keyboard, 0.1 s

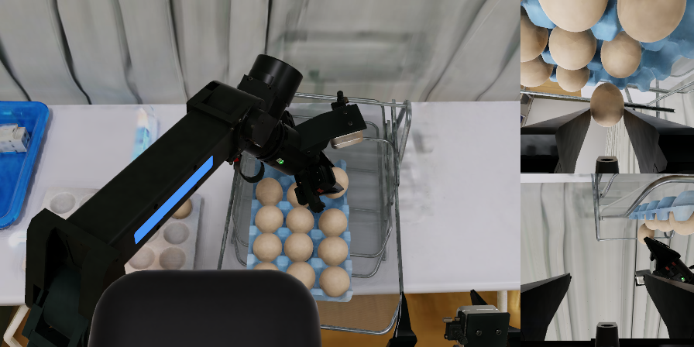R 235 613 264, -5 12 99, -100 -1 -5, 86. L 121 630 460, 68 72 13, -21 3 98, 39. Camera 856, 2 80 59, 100 -3 0

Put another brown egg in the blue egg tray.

L> x7
